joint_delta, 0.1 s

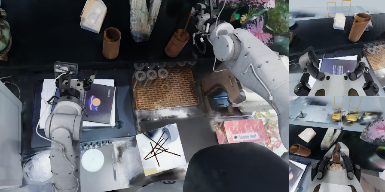R joints 60 -82 -78 -75 74 0 2, 707 -196 462, 90 17 -39, 18 -98 0, 3. L joints 72 -84 -92 -116 76 -5 -52, 561 236 295, 95 -16 -27, -16 -99 2, 120. Camera 163 188 1072, 33 -23 -92, -13 -97 20

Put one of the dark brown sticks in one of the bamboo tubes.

R478504493468494504451497
